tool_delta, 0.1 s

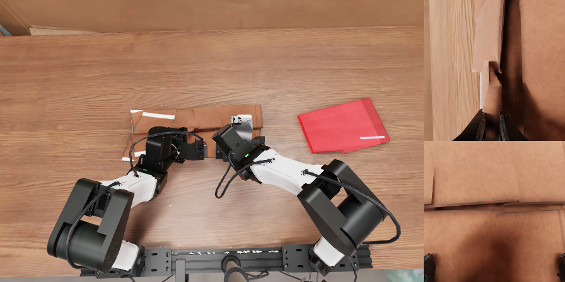R 77 884 303, 0 83 56, 100 -1 0, 90. L -88 855 327, 31 59 75, 2 78 -63, 12. Camera 906, 0 94 33, 100 0 0

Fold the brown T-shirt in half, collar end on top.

R489506506498496499501 L500501501500500500525
